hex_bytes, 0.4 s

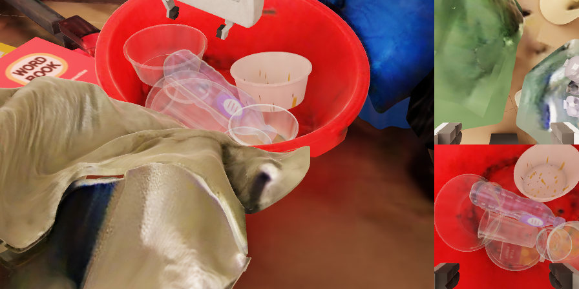R -29 498 842, -12 99 9, 89 15 -42, 78. L -397 317 -293, -2 100 4, 51 -3 86, 77. Camera 781, 0 68 74, 100 -1 0

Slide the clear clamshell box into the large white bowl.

8F07F593580B83E8F0000800800800800800800000
